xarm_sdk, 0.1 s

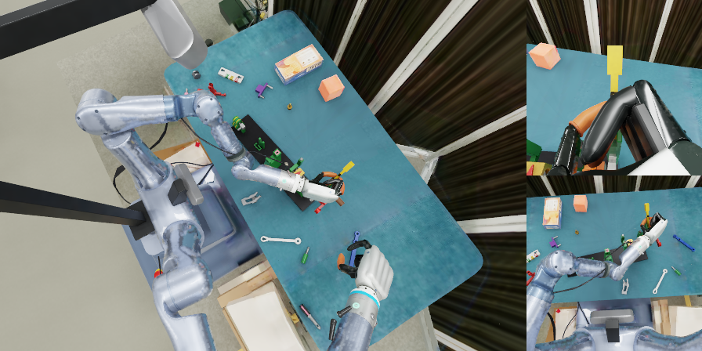R 362 -357 362, -17 76 -63, 99 12 -12, 18, tips -35 95 111, -58 112 138, -43 77 79, -57 76 66, -73 78 56. L 505 -174 226, 82 20 -53, 24 -97 1, 7, tips 10 98 111, 34 114 138, 30 83 80, 44 81 69, 59 84 56. Camera 197 -224 1051, 12 20 -97, 87 -50 0
right.set_servo_cartesian([361.5, -356.7, 361.7, -169.2, -50.4, 88.6])
right.set_gripper_position(154)
right.move_thumb(-34.7, 95.4, 111.2)
right.move_index(-57.7, 112.0, 137.9)
right.move_middle(-42.6, 77.1, 78.7)
right.move_ring(-56.9, 76.2, 66.1)
right.move_little(-72.6, 78.1, 56.4)
left.set_servo_cartesian([504.9, -174.2, 226.0, 179.4, -57.9, 14.2])
left.set_gripper_position(61)
left.move_thumb(10.5, 98.2, 111.4)
left.move_index(34.4, 113.7, 138.3)
left.move_middle(30.0, 83.5, 79.7)
left.move_ring(44.4, 81.4, 69.3)
left.move_little(58.5, 84.3, 56.3)

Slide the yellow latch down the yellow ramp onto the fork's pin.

right.set_servo_cartesian([361.6, -356.6, 361.8, -169.2, -50.4, 88.7])
right.set_gripper_position(182)
right.move_thumb(-34.7, 95.5, 111.1)
right.move_index(-57.6, 111.6, 137.8)
left.set_servo_cartesian([501.0, -174.4, 221.9, 179.4, -57.9, 14.3])
left.set_gripper_position(47)
left.move_thumb(10.6, 98.0, 111.9)
